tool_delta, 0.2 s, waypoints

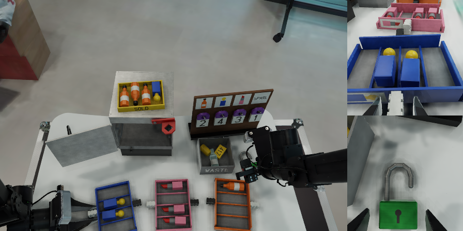R 235 742 354, -15 87 47, 95 0 31, 54. L -204 767 224, 92 31 23, 24 1 -97, 30. Camera 780, 1 82 58, 100 -1 0

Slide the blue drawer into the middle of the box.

R500500500500500500499 L500500500500500500496
